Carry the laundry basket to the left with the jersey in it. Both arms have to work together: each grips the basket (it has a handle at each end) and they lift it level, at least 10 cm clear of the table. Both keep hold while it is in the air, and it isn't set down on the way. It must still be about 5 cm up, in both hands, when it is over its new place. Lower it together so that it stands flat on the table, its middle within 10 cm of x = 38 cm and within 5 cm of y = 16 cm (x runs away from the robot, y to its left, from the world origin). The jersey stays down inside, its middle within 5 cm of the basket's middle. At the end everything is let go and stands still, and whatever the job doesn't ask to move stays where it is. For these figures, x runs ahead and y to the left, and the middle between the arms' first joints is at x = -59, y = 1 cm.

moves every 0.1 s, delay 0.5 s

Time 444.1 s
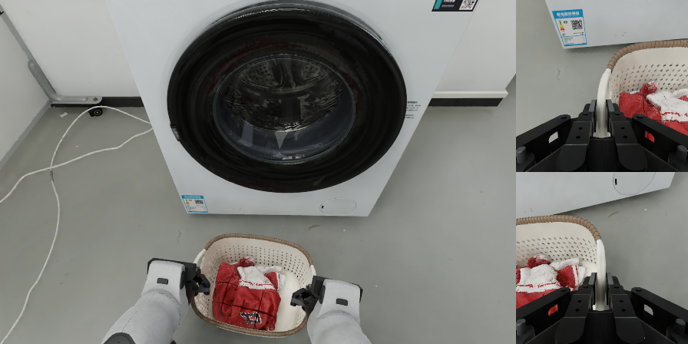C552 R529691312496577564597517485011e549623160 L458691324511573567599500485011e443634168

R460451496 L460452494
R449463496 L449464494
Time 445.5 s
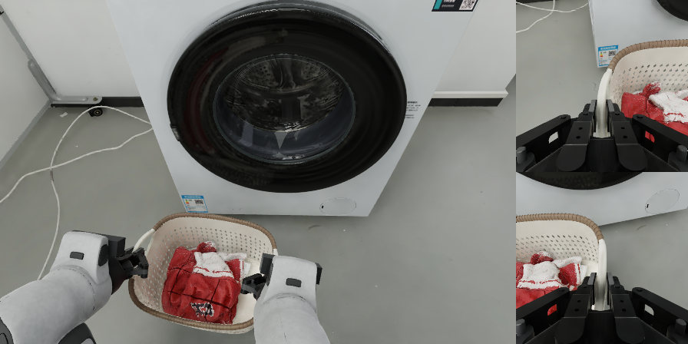C552 R505658308495578562598517487012e541614155 L434658322509575566599502484011e433617163

R501502508502503500490 L500500502502500497490
R501502508502503500490 L500499502502500497490
R501502508502503500490 L500499502502500497490
R501502508502503500490 L500499502502500497490
R501502508502503500490 L500499502502500497490
R501508508502503500490 L500505502502500497490
R501513508502503500490 L500510502502500497490
R501529508502503500490 L500526502502500497490
R500543508502503500490 L500539503502500497490
R500553508503503501490 L500550504502500498490
R500559508503503501490 L500555505503500498490
R500558507503503501490 L500554506503501498490
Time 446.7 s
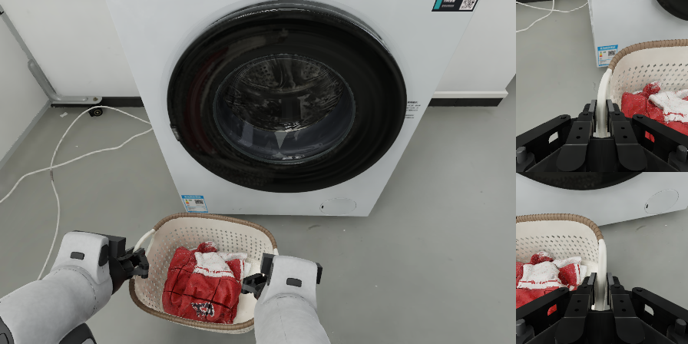C552 R505658308495578562598517487012e541615156 L434659321509575566599502484011e433617163

R500554507503503501490 L501551507504501498490
R500546507503503501490 L501543507504501498490
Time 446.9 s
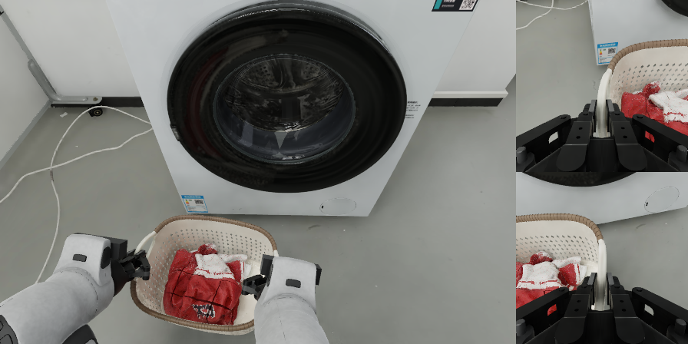C552 R505662308495579562598516487011e541616156 L434663321509575565599502484011e433617163

R501540507504503501490 L501537508504501498490
R501532507504503501490 L501529508504501498490
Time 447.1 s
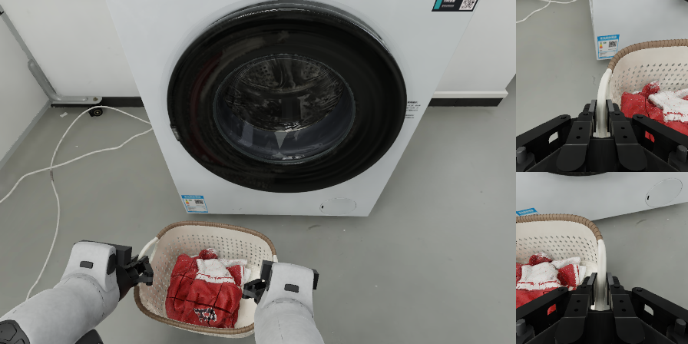C552 R505668308495579562598516487011e541618157 L434669321509576565599502485011e433618164

R501526507504503501490 L501523508504501498490
R501519507504503501490 L501516508504501498490
